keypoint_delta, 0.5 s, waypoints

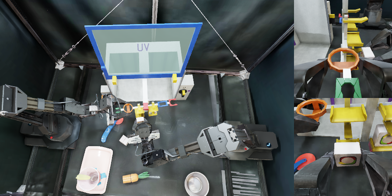R -28 878 246, -18 32 93, 98 2 18, 37. L -87 842 299, 95 28 15, 15 2 -99, 45. Camera 1000, 1 92 39, 100 -1 0

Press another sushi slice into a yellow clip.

R503499501542500509470497495 L501505500491505545504506456
